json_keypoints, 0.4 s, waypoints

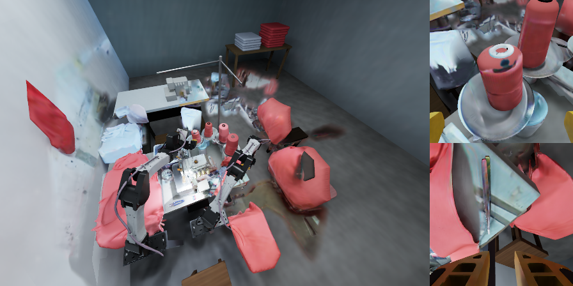R 248 -523 122, -22 18 -96, -74 -67 4, 19. L 520 -182 269, 65 -62 -44, -68 -73 1, 93. Camera -83 -173 976, 57 -20 -80, -32 -95 0
{"right": {"points": [273.7, -544.6, 237.5, 262.2, -510.4, 121.4, 233.4, -536.5, 123.1]}, "left": {"points": [441.8, -107.8, 321.8, 481.5, -223.1, 269.4, 559.0, -140.3, 268.6]}}

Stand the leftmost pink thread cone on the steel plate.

{"right": {"points": [273.6, -544.8, 237.5, 262.5, -510.2, 121.5, 233.2, -536.7, 123.1]}, "left": {"points": [497.9, -157.1, 283.5, 537.3, -272.7, 231.4, 615.3, -190.1, 231.0]}}
